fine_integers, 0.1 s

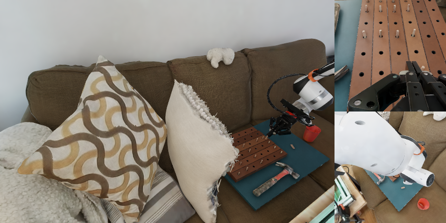R 480 -143 138, 1 79 -61, 100 -1 1, 4. Camera 1 733 880, 70 -37 -60, -43 -90 5
48033,-14282,13840,-16760,-16765,-8425,392

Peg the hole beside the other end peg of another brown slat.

47510,-13007,11309,-16376,-16442,-8643,45
